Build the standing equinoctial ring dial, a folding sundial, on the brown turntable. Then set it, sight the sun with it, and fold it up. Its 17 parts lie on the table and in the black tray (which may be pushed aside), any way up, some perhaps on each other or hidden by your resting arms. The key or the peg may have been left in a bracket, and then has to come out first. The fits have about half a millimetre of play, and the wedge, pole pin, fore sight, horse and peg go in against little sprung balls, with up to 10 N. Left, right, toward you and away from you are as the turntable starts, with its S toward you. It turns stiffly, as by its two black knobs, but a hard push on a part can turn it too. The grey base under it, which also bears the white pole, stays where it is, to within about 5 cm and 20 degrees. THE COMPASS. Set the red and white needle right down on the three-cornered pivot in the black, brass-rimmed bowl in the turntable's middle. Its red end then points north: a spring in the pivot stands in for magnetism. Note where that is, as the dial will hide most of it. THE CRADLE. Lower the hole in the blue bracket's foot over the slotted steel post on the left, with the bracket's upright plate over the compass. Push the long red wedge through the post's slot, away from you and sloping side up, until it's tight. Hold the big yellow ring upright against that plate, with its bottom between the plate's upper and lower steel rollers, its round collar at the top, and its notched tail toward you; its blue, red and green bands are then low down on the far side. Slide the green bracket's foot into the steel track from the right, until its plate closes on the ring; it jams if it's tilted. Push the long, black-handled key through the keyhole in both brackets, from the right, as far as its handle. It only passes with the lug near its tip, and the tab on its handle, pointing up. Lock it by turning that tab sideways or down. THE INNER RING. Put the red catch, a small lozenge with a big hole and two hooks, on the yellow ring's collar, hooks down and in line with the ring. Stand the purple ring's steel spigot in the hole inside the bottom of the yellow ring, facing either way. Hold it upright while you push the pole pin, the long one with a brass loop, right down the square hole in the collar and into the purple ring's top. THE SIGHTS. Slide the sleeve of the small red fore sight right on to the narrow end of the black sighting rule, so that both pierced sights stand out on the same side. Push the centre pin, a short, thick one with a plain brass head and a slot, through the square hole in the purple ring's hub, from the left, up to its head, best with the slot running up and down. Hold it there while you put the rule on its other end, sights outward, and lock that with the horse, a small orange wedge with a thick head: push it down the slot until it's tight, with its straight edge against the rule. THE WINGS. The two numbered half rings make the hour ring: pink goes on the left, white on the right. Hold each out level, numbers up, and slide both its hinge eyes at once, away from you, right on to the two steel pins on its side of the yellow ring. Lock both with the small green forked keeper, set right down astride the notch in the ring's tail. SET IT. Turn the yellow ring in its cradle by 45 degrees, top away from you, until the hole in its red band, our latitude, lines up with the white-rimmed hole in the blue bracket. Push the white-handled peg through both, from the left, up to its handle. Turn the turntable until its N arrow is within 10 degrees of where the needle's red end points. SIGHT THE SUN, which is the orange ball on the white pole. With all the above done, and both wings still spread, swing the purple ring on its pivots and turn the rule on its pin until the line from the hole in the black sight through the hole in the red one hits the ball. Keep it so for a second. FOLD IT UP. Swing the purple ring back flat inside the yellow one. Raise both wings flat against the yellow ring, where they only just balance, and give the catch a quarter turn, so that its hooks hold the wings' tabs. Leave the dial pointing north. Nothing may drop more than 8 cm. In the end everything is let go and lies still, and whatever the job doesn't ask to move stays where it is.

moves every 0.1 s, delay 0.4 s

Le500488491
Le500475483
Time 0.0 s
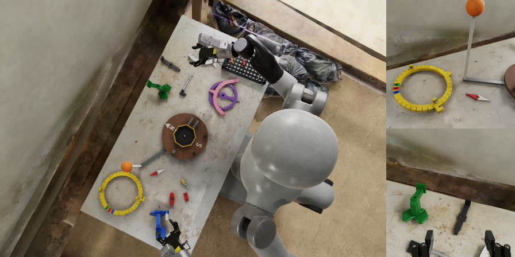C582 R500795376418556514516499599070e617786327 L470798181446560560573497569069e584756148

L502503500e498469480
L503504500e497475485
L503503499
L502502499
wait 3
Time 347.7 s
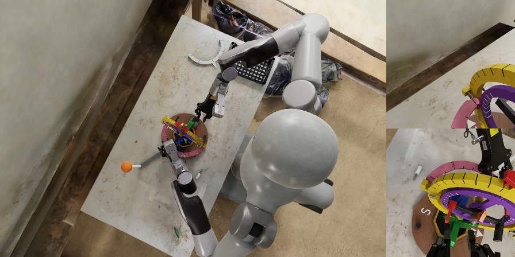C582 R511789297461566436408468523023e608733373 L469805276460560570589507545019e522770156

L495496501
L495496501
L495496501
L495496501
L495496501
L495496501
L495496501
L497496500
L499495500500500500490
L499495499
L500495499499500501490
L502496499
L502496499500501500490
L503498498499501499490
L503497498
L502496500499500500490
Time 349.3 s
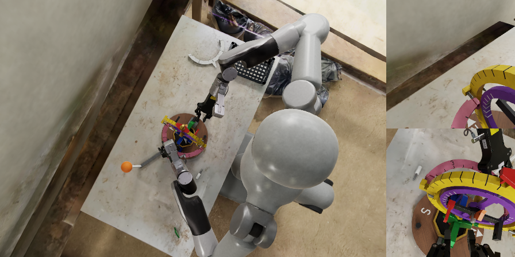C582 R511789297461566436408468523023e608733373 L470804275460560569589507545019e522770156

L501497500
L500497501
L500497501
L500497501
L500497501
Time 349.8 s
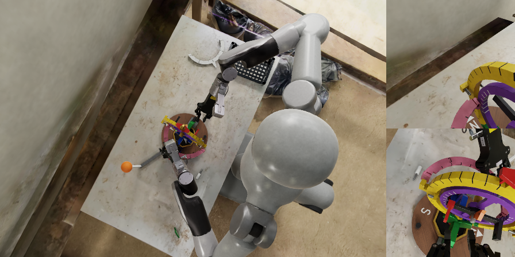C582 R511789297461566436408468523023e608733373 L471804274461563568589508544019e522769156

L500497501
L500498501
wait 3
L499498501501498502490
L499497501502496504490
L502499501502498502490
L504501501
hold
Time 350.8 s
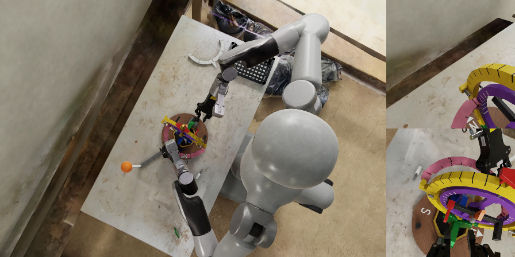C582 R511789297461566436408468523023e608733373 L471803274460562568589508545019e522769156

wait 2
L500501501
L499501502
L498500502
L498500501
L498501500
L497502500
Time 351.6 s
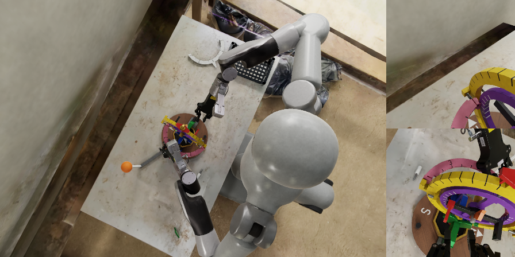C582 R511789297461566436408468523023e608733373 L471802275457559568588509547019e524770156

L497502500
L498501501
L499501502
L499501502
L498500502
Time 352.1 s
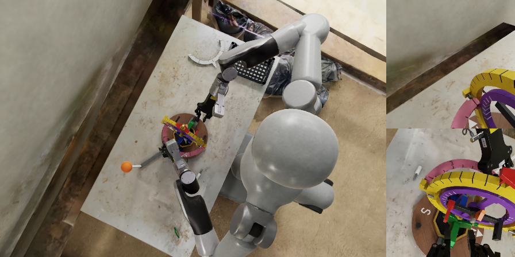C582 R511789297461566436408468523023e608733373 L470803275457560568588509547019e523771157

L498499502
L498498501
L498498501
L498499501
L497499501
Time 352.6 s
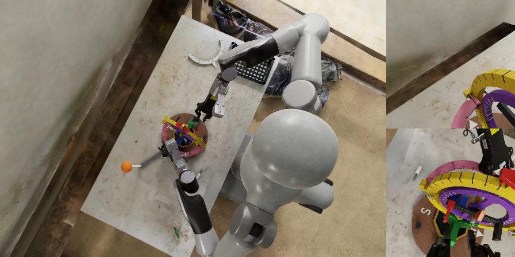C582 R511789297461566436408468523023e608733373 L470803276457560568588510547019e523771157

L497500502
L496501502502500500490
L496501503503500499490e497497498
L497501501
hold
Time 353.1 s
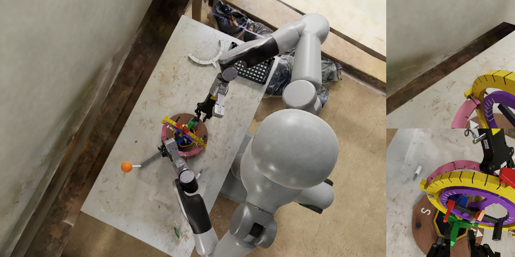C582 R511789297461566436408468523023e608733373 L469803276457560568588510547019e522771157

hold
hold
L498500501
L497500502501500500490
L497500502
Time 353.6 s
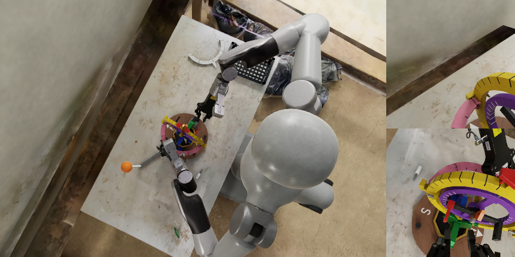C582 R511789297461566436408468523023e608733373 L468803277458558569588508547019e522770157

L498500501
hold
hold
hold
R501504506499504500508 L499500501501500500517
R501508513499509500508 L499500500500500500517
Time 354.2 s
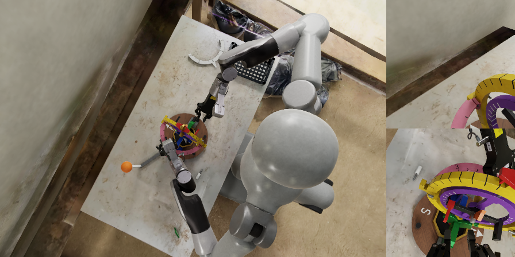C582 R511789297461566436408468523023e609732373 L467803277458558570588507547019e521770157

R505519529496517499506 L504495493500500500514
R507527541494524499500 L509490486
R510534550494528497500 L511488485
R511535550493529497500 L510487488500501501500
R511535550493530497500 L506494491499500501500
R511534548492530496500 L502501493
R511532545493529496500 L501503497
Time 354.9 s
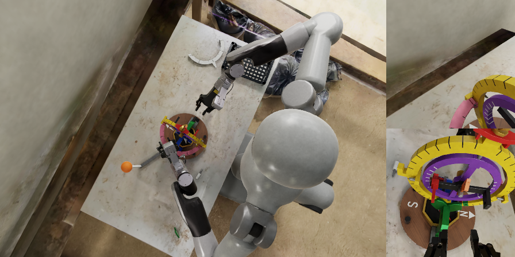C582 R510795310443561446419469550031e618728372 L469800274458557570588506547035e522768154

R512532543494529495500
R513531541494530495500
R513530540494529495500
R513531538495528495500
R513531540496529495500
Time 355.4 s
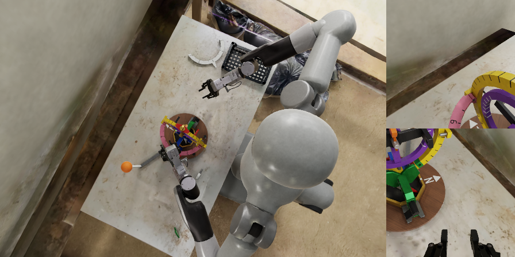C582 R513810335422558476458481589031e625723370 L471798271457557570588508548035e524766151

R515532539496529494500
R517533541497529494500
R515532539498526495500
R514530537499523496500
R509522528499517497500
